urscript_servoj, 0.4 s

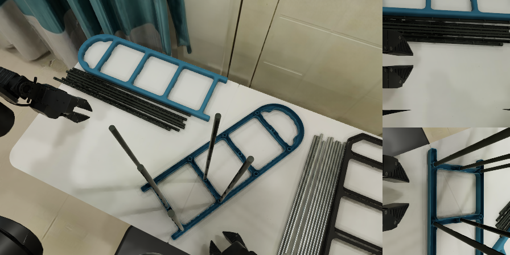R joints -34 -62 95 -140 -55 33 -33, 186 -45 69, 29 50 -81, 86 -50 0, 35. L joints 20 49 27 -93 -26 -15 -73, 356 491 103, 32 -18 -93, -95 -3 -32, 17. Camera 150 28 888, 35 16 -92, 42 -91 0
servoj([-0.5996, -1.0892, 1.6522, -2.4503, -0.9540, 0.5826, -0.5727]) # right
rq_move(172) # right
servoj([0.3521, 0.8637, 0.4637, -1.6274, -0.4575, -0.2684, -1.2729]) # left
rq_move(215) # left

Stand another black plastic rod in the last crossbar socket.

rq_move(173) # right
servoj([0.1078, 0.9660, 0.2274, -1.5307, -0.6108, -0.1209, -1.3516]) # left
